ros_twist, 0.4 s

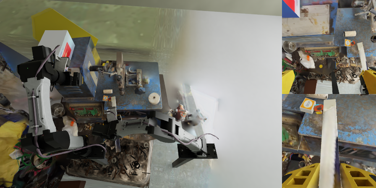R 191 162 307, 78 10 -62, 17 -98 6, 26. L 275 351 576, 46 -2 -89, -1 -100 1, 94. Camera -163 -9 1193, 50 1 -86, 0 -100 -1

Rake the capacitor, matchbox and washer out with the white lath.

right_twist: {linear: {x: 0.000, y: 0.001, z: -0.002}, angular: {x: 0.00, y: 0.00, z: 0.01}}
right_gripper: {position: 0.000}
left_twist: {linear: {x: 0.000, y: 0.000, z: 0.000}, angular: {x: 0.00, y: 0.00, z: 0.00}}
left_gripper: {position: 0.094}
